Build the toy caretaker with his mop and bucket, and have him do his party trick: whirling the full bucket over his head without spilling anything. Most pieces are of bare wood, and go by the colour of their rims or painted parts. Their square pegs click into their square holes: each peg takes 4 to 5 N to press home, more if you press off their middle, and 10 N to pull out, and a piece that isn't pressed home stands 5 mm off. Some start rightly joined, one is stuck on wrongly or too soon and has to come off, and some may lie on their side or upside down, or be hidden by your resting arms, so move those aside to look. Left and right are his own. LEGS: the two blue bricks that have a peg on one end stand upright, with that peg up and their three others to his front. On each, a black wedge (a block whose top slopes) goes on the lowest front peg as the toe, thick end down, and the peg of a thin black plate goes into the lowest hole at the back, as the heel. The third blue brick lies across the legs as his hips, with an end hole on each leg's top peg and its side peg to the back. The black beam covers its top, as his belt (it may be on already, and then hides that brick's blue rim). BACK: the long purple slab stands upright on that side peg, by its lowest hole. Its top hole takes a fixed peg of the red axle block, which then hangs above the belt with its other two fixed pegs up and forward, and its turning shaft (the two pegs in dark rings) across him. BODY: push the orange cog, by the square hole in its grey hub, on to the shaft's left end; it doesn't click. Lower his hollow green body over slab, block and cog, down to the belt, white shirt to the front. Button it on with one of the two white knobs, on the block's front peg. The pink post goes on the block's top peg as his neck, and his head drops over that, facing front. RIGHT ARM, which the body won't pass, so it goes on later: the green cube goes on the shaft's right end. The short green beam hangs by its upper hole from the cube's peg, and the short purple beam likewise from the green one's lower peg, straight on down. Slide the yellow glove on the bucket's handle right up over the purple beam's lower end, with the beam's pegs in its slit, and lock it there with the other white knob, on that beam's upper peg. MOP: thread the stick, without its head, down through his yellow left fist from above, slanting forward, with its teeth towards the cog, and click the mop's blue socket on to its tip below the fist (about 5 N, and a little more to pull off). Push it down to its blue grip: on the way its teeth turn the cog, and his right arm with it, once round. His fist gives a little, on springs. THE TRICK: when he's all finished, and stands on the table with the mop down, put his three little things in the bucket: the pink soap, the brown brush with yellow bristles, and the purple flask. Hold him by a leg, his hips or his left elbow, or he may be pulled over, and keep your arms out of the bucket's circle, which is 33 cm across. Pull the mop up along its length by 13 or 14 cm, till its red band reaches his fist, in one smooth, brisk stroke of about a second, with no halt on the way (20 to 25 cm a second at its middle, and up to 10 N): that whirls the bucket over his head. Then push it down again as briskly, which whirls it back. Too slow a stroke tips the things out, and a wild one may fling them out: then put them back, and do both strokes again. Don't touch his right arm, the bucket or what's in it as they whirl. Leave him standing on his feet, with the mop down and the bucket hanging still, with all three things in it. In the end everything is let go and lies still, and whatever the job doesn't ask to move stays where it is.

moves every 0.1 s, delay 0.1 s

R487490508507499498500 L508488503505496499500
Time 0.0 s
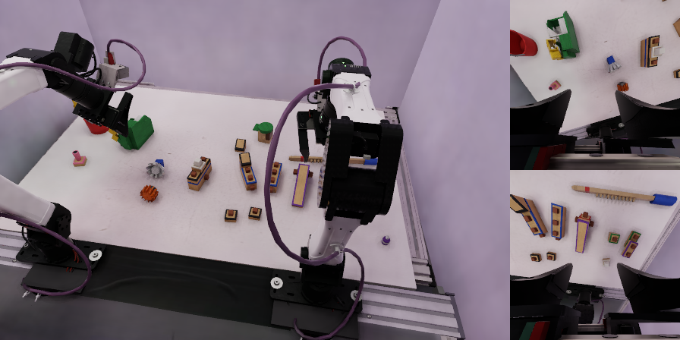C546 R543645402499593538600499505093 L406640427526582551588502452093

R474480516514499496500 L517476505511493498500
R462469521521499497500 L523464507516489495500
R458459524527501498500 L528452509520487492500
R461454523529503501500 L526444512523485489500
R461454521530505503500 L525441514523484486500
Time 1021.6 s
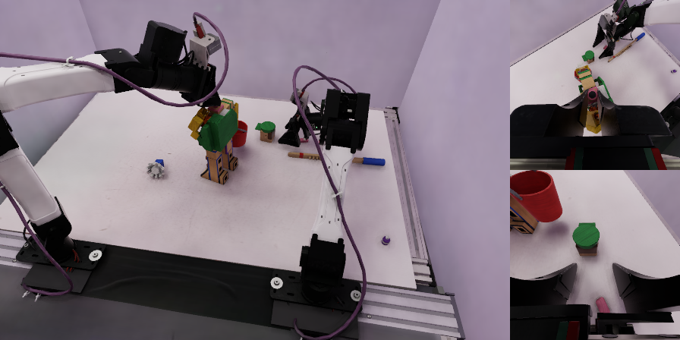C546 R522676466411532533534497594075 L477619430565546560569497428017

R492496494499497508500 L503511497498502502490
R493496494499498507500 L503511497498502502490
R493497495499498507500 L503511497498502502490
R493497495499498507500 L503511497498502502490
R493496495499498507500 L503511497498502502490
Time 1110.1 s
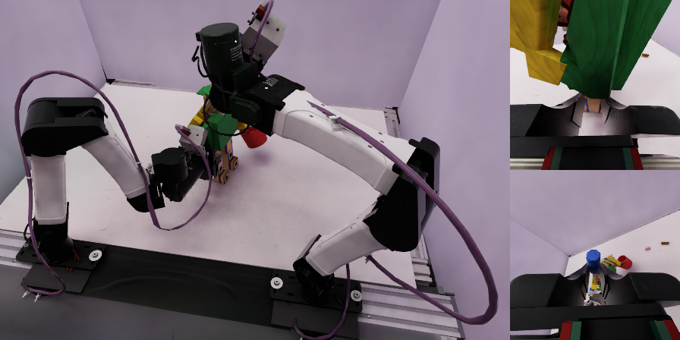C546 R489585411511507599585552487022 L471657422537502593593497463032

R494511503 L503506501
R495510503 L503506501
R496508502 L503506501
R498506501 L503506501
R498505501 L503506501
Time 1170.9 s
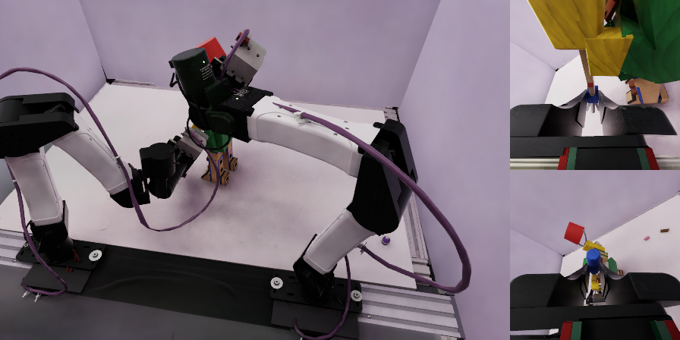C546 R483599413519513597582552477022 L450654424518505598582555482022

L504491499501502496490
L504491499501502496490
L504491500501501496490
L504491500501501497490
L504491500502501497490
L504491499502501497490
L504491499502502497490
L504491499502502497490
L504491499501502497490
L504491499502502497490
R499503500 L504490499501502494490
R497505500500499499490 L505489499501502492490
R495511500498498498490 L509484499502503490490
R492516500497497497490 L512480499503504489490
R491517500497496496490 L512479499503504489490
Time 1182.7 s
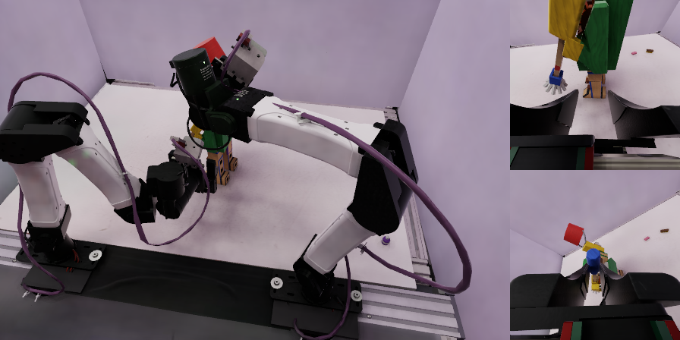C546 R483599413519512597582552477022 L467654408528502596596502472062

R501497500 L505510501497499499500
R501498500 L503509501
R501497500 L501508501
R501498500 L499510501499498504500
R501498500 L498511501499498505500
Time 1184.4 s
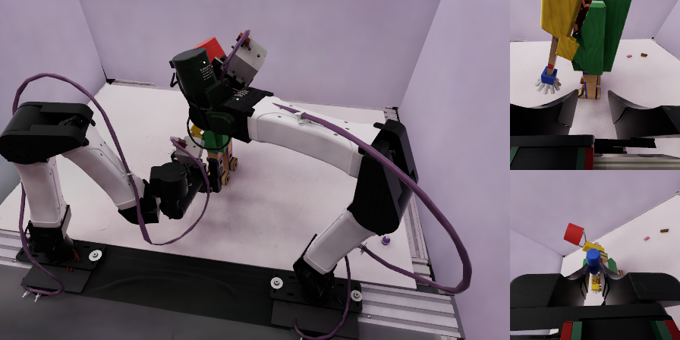C546 R483599413519512597582552477022 L470654408528502596596496472062

R501498500 L495510501499498506500
R501498500 L495510501499498506500
L495510501499498507500
L495510501499498507500
L496509501500498506500
L496508501500499505500
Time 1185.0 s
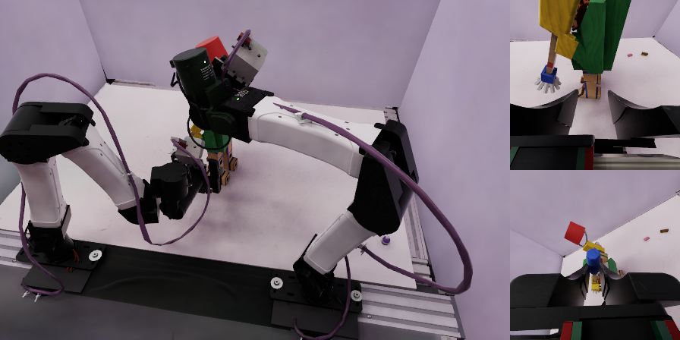C546 R483598413520512597582552477022 L469655408528503596596497472062

L496507501500499505500
L497506501500499504500
L497505501500499504500
L497505501500499504500
L497505501500499504500
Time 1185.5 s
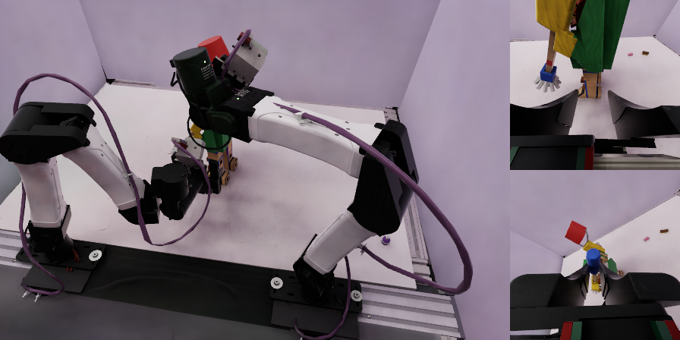C546 R484598413520512597582553477022 L469655408528503596596498472062

L497505501500499504500
L497505501500499504500
L497505501500499504500
L499507508501498503500
L501508514503497502500
L502507514503498501500
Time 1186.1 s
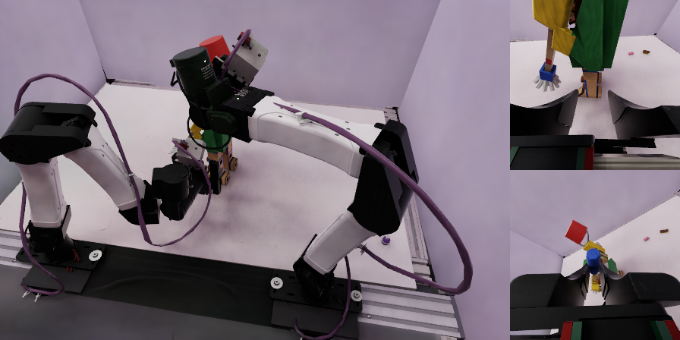C546 R484598413520512597582553477022 L470658408528504596596501472062

L503499517503498498500
L504491516502499496500
L507489516502500495500
L506492514501501497500
L505496511
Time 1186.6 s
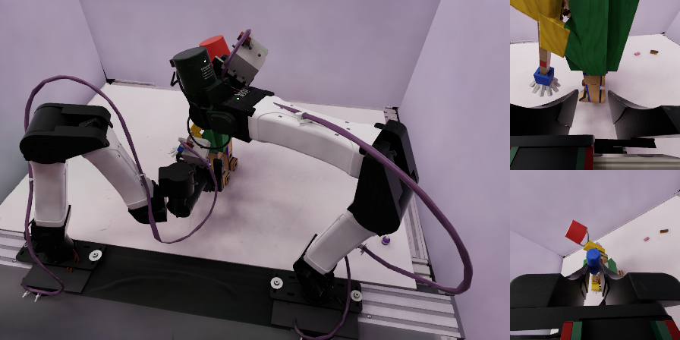C546 R484598413520512597582553477022 L470658414525502597597501475062

L504496510
L505496510
L505497511
L504499510
L502499507
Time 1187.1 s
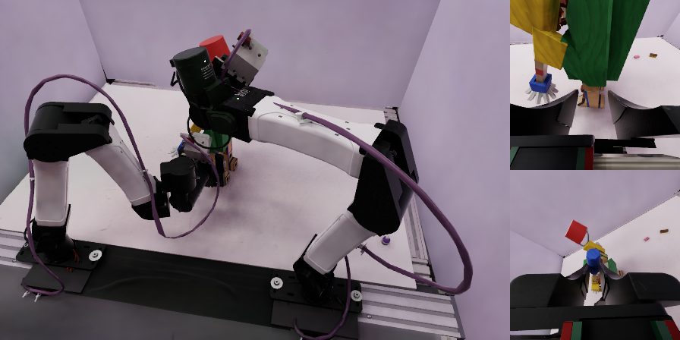C546 R484598413520512597582553477022 L471658417525501597597500475062

L501499504
L501498503
L501499503
L501498503
L501499503
L501499503
L501499503
L501498503
L501498503
L500498503
L500499502
L500499502
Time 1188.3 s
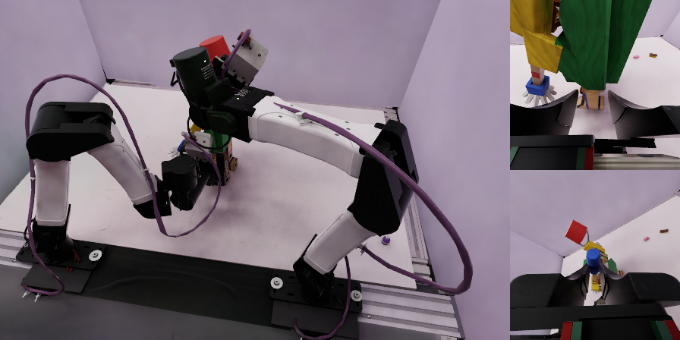C546 R484598413520512597582553477022 L472658418526502597597500474062

L500499502
L500499502
L500499502
L500499502
L500499502
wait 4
L500498501500501500493
L499498503500503500493
L499498503500503500482
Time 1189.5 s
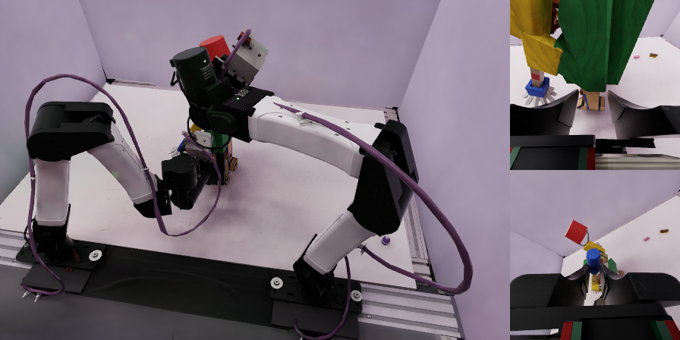C546 R484598413520512597582553477021 L472658418527502596596501473056

L499498502500502500486
L500498499500503499490
R498500500 L502498497499503499500
R498500500 L502498497499503499500
R498501500 L502498497499503499500
R498501500 L502499497499503499500
R498500500 L502498497499503499487
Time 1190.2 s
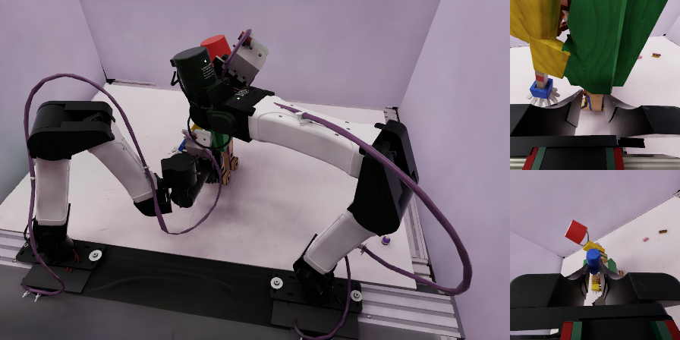C546 R484598413521512597582553476021 L471658420526501597597502474043

R498500500 L502499497499503499487
R498500500 L502499497499503499488
R498501500 L502499497499503499490
R498501500 L502498497499503499490
R498501500 L502499497499503499490
R498501500 L502499497499503499490
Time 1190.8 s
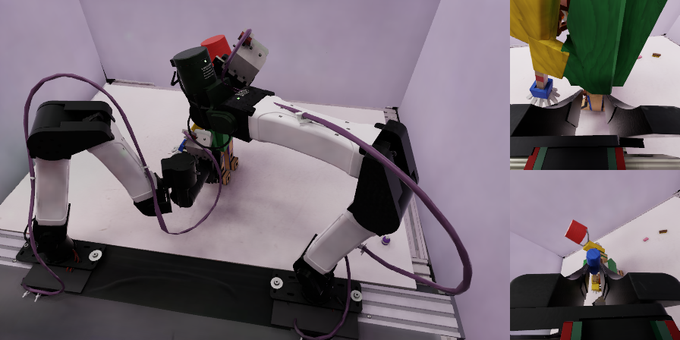C546 R484598413521512597582553476022 L471658420526502597597503474042

R498501500 L502499497500503498490
R498500500 L502499497500503498490
R498501499 L502499497500503498490
R498501500 L502499497500503498490
L502499497500503498490
L502499497500503498490
L502499497499503498490
L502499498
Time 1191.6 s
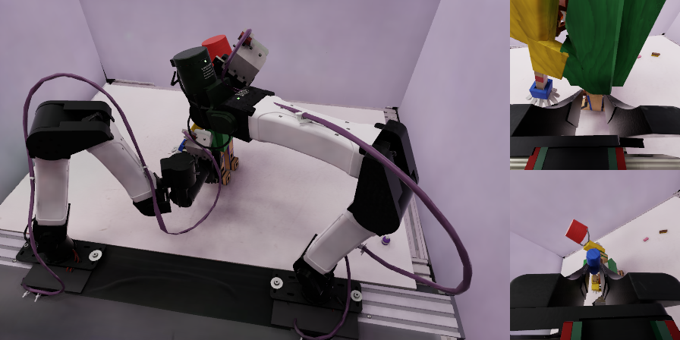C546 R484598413521512597582553476021 L471658420527502596596503473042

L502499498
L502499498
L501499498
L502499498
L501499498
L501499499
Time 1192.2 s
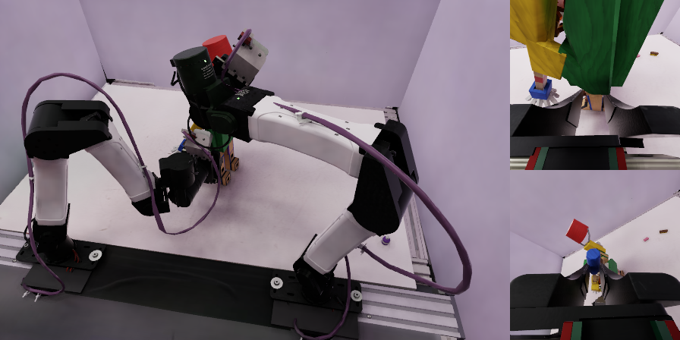C546 R484598413521512597582553476021 L471657419529502596596503471041

L501499499
L498500500500498500487
L498501500500498501488
L497500500500498501488
L497501500
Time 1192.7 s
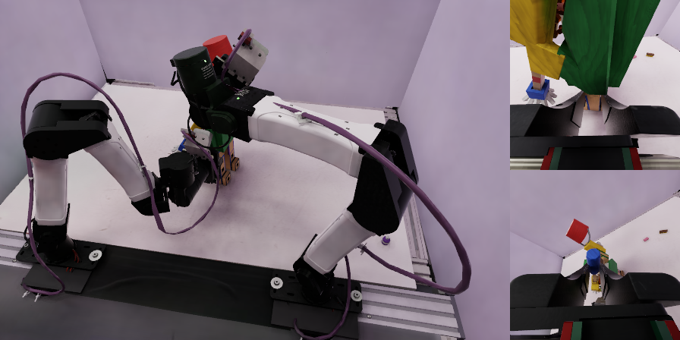C546 R484598414521512597582553476021 L472657419530502595595500470032

L497501500
L497501500
L497500500
L497501500
L497500500
L497501500
L497501500
L497501501
L497500501
L497500501
L497501500
L496506500499498503490
L494511499499499505490
R498503501 L493515499498499507490
R497506502 L492518499498500508490
R493512503 L492518499498500508490
R490517504 L492518499498500509490
R487524505 L492518499498499509490
R485528505 L492518499498499509490
R484528504 L492518499498499509490
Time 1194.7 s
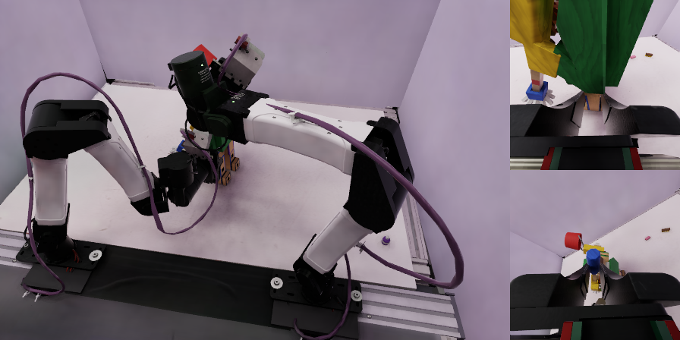C546 R481602415521512597582553476022 L472657419531502595595500469032

R486525503 L492518499498499509490
R490519501 L492518499498499509490
R492515501 L492518499498499509490
R493514500 L492518499498499509490
R493514500 L492518499498499509490
